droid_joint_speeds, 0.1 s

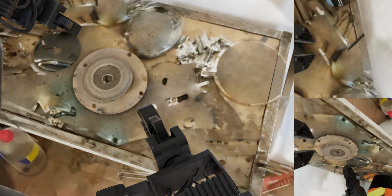R joints -8 -75 69 -152 59 37 23, 285 -77 98, 61 53 -59, 44 39 81, 23. L joints -35 38 -33 -98 100 70 59, 480 188 17, 37 -8 -92, -24 -97 -1, 24. Camera 66 -184 700, 38 18 -91, 32 -94 -5

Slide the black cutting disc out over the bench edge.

[0.00, 0.00, 0.00, 0.00, 0.00, 0.00, 0.00, 0.76, 0.32, 0.21, 0.12, -0.38, 0.15, -0.11, 0.12, 0.78]
